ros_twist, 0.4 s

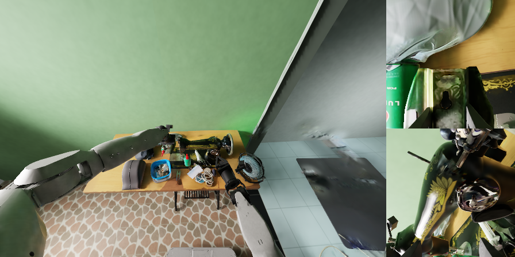R 521 -88 178, 95 21 -22, -11 -44 -89, 45. L 720 222 88, 40 -9 -91, -11 -99 5, 28. Base. Camera 156 61 788, 71 0 -70, 0 -100 0

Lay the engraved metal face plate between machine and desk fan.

right_twist: {linear: {x: 0.000, y: 0.000, z: 0.000}, angular: {x: 0.00, y: 0.00, z: 0.00}}
right_gripper: {position: 0.045}
left_twist: {linear: {x: 0.001, y: 0.009, z: 0.047}, angular: {x: 0.07, y: -0.01, z: -0.02}}
left_gripper: {position: 0.000}
cmd_vel: {linear: {x: 0.000, y: 0.000}, angular: {z: 0.000}}
